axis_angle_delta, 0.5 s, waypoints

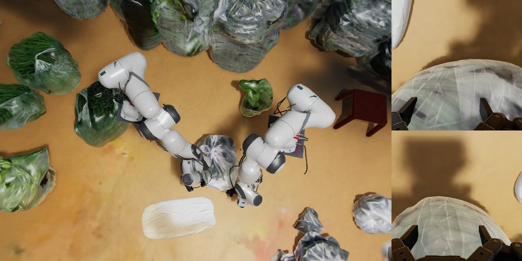R -365 -258 138, 26 36 -90, -73 68 6, 88. L -344 -30 171, 24 -22 -95, 75 66 3, 88. Camera -595 -11 1901, 32 5 -95, 20 -98 2

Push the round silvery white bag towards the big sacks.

right position: 1.2 0.7 0.1; rotation: 0.54 -0.65 -0.54 1.6
left position: 0.3 -0.7 -2.2; rotation: -0.85 -0.50 0.18 1.1
